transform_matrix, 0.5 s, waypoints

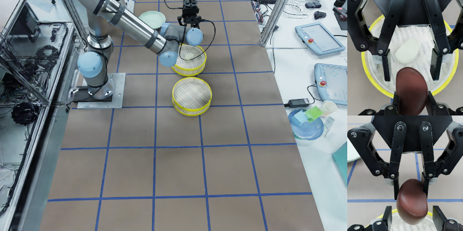R 509 -103 156, 0 76 -65, 100 0 0, 58. L 509 -65 155, 1 -34 -94, -100 0 0, 36. Camera 403 -1102 1009, 0 48 -87, 100 -2 -1
right matrix: 0.001 1.000 0.001 0.509 0.646 -0.002 0.763 -0.103 0.763 0.000 -0.646 0.156; gripper: 0.058
left matrix: 0.000 -1.000 0.005 0.509 -0.942 -0.002 -0.336 -0.065 0.336 -0.005 -0.942 0.155; gripper: 0.036

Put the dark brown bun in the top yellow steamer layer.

right matrix: 0.002 1.000 0.000 0.508 0.644 -0.001 0.765 -0.099 0.765 -0.002 -0.644 0.153
left matrix: 0.000 -1.000 0.006 0.509 -0.941 -0.002 -0.337 -0.065 0.337 -0.005 -0.941 0.155
